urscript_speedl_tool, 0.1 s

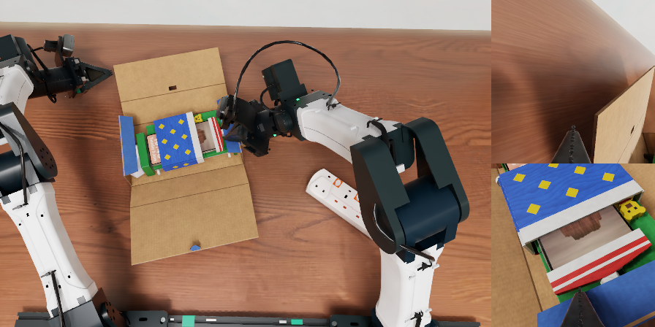R -38 676 348, -74 67 8, 12 1 99, 0. L -350 695 536, 74 43 53, 60 -78 -21, 0. Camera 750, -1 92 39, 100 1 0

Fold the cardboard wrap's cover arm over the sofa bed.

speedl(in_tool([0.000, 0.000, 0.000, 0.00, 0.00, 0.00]), a=5) # right
rq_move(255) # right
speedl(in_tool([-0.002, 0.005, 0.104, -0.06, 0.00, -0.03]), a=5) # left
rq_move(255) # left
